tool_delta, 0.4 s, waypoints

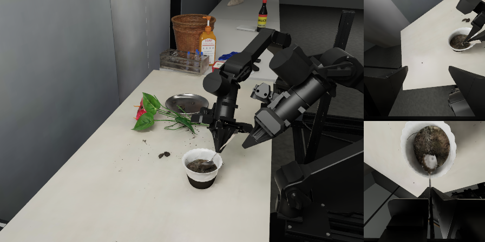R 107 524 721, -17 81 -57, 88 38 28, 3. L 160 401 578, -66 75 -8, 40 44 80, 86. Camera 669, 0 51 86, 100 0 0

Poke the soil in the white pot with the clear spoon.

R491491434499504495497 L500500500
